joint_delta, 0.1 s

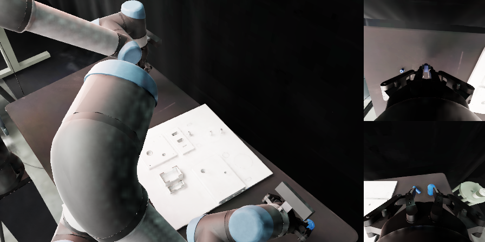R joints -231 -72 135 -189 -58 -32, 529 -478 124, 72 -5 -69, -12 -99 -6, 50. L joints -189 -65 104 -129 -90 -10, 598 288 74, 0 0 -100, 1 -100 0, 11. Camera 15 -612 967, 45 51 -74, 75 -66 0

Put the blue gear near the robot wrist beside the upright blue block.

R500500500500500500501 L555477551473500555489
